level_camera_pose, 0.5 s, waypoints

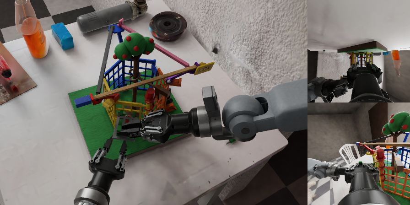R -27 680 395, -96 29 2, 9 26 96, 18. L -36 760 415, 24 19 95, -97 -2 25, 31. Camera 845, 6 81 58, 100 -8 0
R493670349404529502509526596018 L491690354524519595403498525031

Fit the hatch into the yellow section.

R493670349404529502509526596000 L494692357509521597400500510030
